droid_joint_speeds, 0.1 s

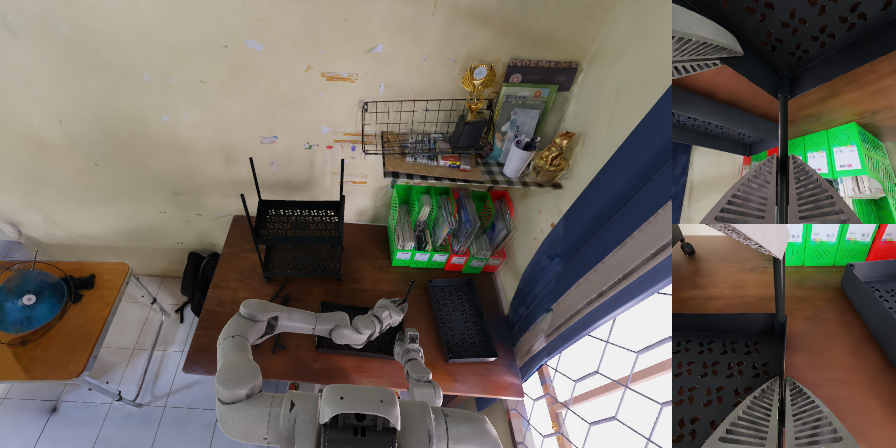R joints -104 0 -2 -120 1 -42 -3, 427 -214 32, 71 0 -71, 0 -100 0, 4. L joints 14 22 104 -99 103 -6 -42, 509 -203 148, 61 -55 -57, 66 75 0, 10. Camera -103 43 1389, 62 3 -78, 7 -100 2

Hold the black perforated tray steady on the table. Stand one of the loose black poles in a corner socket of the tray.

[0.00, 0.00, 0.00, 0.00, 0.00, 0.00, 0.00, 1.00, 0.06, -0.04, 0.03, 0.13, 0.06, 0.06, 0.06, 0.94]
